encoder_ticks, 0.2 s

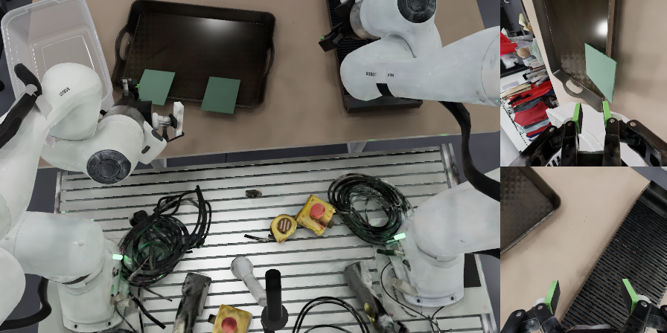R joints 19 -16 3 -157 2 173 -18, 479 -227 120, 49 18 -85, 58 -80 17, 84. L joints -10 -41 -15 -175 91 168 -19, 354 258 96, 75 5 -66, -66 4 -75, 33. Camera -174 13 1043, 33 -1 -94, -7 -100 -2
2260,1862,2082,261,2071,4016,1847,84,1933,1584,1877,52,3083,3959,1835,33

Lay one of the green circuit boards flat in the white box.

2260,1862,2082,261,2071,4016,1847,84,1934,1586,1874,53,3084,3958,1832,34
